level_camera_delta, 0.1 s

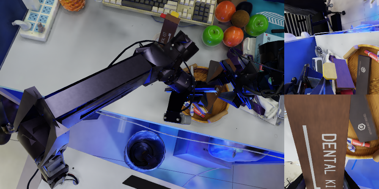R 267 601 221, -46 87 20, 65 48 -59, 44. L 219 570 163, 74 56 -36, -50 83 26, 0. Camera 755, 8 95 31, 100 -8 0

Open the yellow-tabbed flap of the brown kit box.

R500500500500500500485 L490503488500499500500
